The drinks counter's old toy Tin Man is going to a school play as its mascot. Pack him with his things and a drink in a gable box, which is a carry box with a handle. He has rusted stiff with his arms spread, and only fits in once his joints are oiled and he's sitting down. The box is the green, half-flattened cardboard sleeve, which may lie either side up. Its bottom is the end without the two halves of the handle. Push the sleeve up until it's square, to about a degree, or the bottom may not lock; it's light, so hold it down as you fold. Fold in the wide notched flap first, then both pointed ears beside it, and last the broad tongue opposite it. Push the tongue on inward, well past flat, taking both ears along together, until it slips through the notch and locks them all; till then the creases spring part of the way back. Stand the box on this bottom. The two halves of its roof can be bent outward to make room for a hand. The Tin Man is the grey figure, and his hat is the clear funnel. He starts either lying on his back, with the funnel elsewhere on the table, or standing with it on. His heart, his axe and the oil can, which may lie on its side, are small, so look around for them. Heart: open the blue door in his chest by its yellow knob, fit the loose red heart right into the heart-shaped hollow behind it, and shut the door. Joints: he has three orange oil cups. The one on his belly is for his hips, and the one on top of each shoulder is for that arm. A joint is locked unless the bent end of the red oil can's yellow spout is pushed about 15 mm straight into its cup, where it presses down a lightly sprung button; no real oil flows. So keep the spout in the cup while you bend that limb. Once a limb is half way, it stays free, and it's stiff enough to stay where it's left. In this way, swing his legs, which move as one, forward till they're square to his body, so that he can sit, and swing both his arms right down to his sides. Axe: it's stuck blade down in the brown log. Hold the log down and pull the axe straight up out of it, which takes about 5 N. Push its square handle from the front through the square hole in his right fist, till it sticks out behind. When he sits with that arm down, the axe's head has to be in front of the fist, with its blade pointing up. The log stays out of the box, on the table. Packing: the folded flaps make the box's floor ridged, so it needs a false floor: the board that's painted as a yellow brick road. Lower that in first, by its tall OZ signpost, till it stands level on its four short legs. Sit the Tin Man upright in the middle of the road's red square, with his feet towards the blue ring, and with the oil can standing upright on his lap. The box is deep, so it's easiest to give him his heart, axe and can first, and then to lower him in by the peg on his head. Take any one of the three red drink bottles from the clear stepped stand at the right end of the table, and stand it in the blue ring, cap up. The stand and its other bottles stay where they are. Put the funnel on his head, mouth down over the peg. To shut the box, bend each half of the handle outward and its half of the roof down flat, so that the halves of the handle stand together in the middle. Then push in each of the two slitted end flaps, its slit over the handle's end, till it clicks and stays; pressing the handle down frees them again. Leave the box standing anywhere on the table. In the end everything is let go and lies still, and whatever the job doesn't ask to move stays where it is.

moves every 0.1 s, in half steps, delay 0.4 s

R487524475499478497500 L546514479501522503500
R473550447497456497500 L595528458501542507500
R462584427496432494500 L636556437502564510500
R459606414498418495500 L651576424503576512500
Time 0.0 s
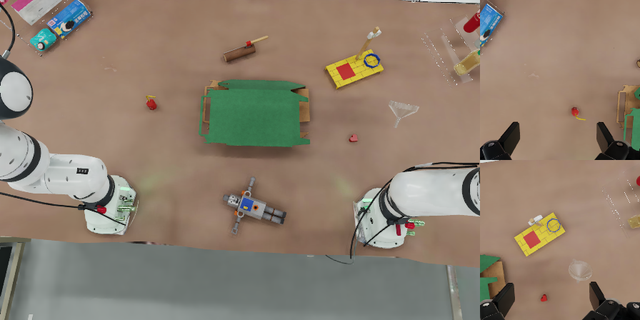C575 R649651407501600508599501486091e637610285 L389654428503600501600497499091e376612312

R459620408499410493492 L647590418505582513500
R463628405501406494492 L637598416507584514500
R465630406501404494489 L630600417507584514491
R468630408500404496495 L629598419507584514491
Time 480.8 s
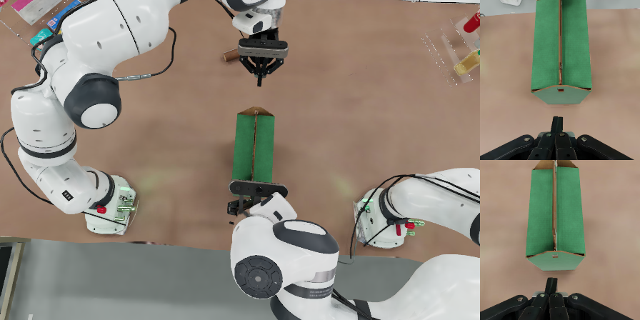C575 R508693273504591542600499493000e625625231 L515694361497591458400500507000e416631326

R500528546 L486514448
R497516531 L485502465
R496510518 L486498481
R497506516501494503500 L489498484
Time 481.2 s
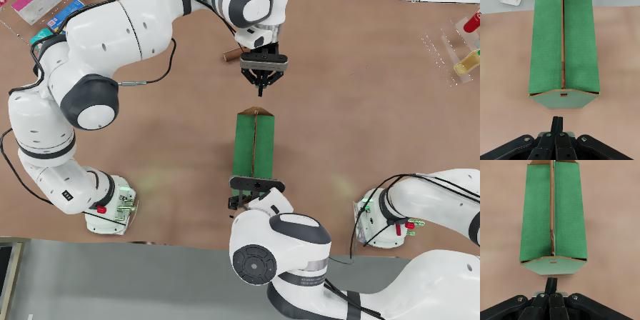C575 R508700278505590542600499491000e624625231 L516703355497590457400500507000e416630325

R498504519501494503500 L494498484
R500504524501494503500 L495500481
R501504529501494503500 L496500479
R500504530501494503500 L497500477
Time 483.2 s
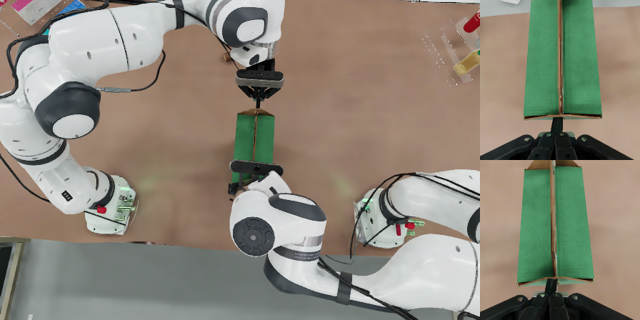C575 R508703286504591541600499491000e622623234 L514704348499591460400502507000e411624319

R506510535 L493510460495500507500
R506510535 L493510460495500507500
R506510535 L493510460495500507500
R506510535 L493510460495500507500
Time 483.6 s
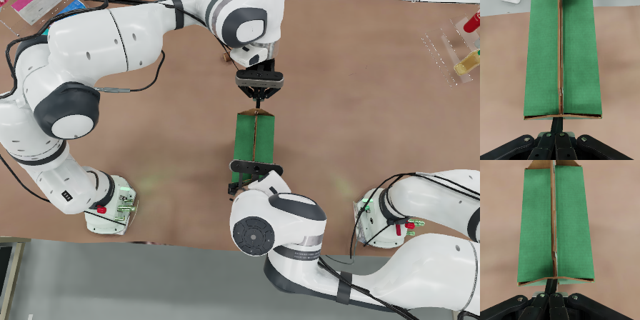C575 R508703286504591541600499491000e622623234 L514704348499592460400502507000e410623318

R506510535 L493510460495500507500
R508510543 L494510454495500507500
R507510549 L494510449495500507500
R508510552 L494510445495500507500
R507510558 L493510440495500507500
R510510563 L492510433495500507500
R511510566504496502500 L491510431495500507500
R511508566506496501500 L491510431494500508500
R511508566506496501500 L491510431492500508500
R511508566508498501500 L493510431492500508500
R511508566508498501500 L493510431492500508500
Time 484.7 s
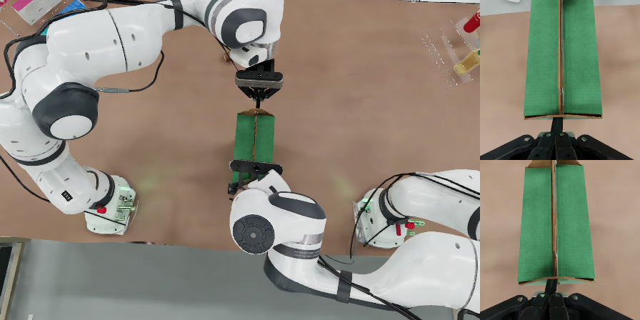C575 R508703286504592540600499491000e622623235 L514704348500592461400503507000e410623318

R511508566508498501500 L493510431492502509500
R511508566508498501500 L493510431492502509500
R511508566508498501500 L493510431492502509500
R511508566508498501500 L493510431492502509500
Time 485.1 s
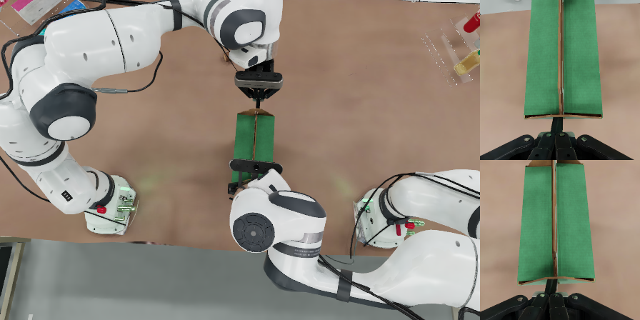C575 R508703286504592539600499492000e622623235 L514704348501592461400504506000e409623318

R511508566508498501500 L493510431492502509500
R511508566508498501500 L493510431492502509500
R511508566508498501500 L493510431492502509500
R511508566508498501500 L493510431492502509500
R510506552508498501500 L494506445492502509500
R507504538508498501500 L494504458492502509500
R507500523508498501500 L494502473492502509500
R507498510508498501500 L497498488492502509500
R506496496508498501500 L497496501492502509500
R504492482508498501500 L498494514492502509500
R504464480505498502500 L500494524492500508500
R505434485 L503494532496500505500
R510432493502500501500 L505496528
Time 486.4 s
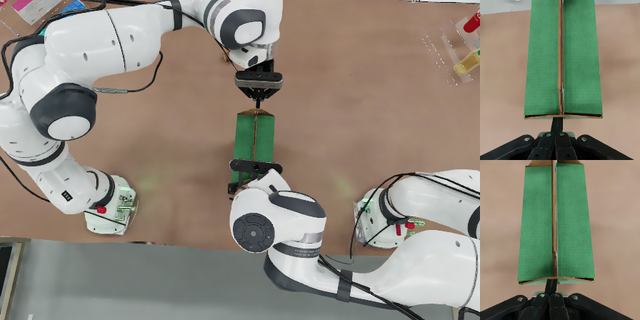C575 R508703286504592539600499492000e622623235 L514704348500592461400503507000e410623318

R512434527493500501519 L505498519
R516446557485500500519 L501498512
R516462557486498498516 L501500507
R515482565479496497513 L499498506
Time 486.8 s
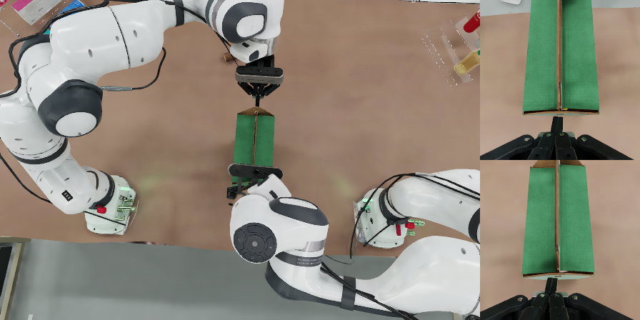C575 R507698283502591541600501493000e623623235 L514704351499591459400502506000e411625320

R513496569475496498506 L499498506
R513502560478496499500 L498498505
R511528559481496498500 L498500505
R508548552487494501500 L498500505
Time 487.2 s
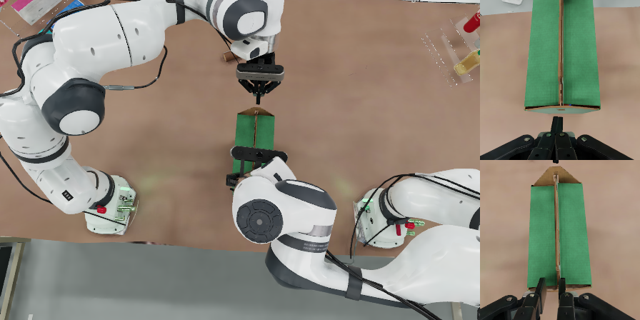C575 R508691291502593536600501491022e624621238 L514704351499591458400502506000e412625321

R506550537491494500500 L498500505
R503552523497494503500 L498500505
R500552511498494504500 L498500505
R498554504501494503494 L499500506
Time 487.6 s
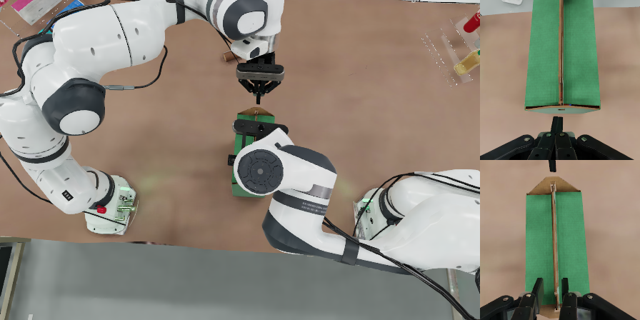C575 R509693301504596528599499490026e622618245 L514704351499591458400502506000e412626321

R499550502503494503495 L502502505
R498544504503496503500 L503502503
R498532505
R497528507
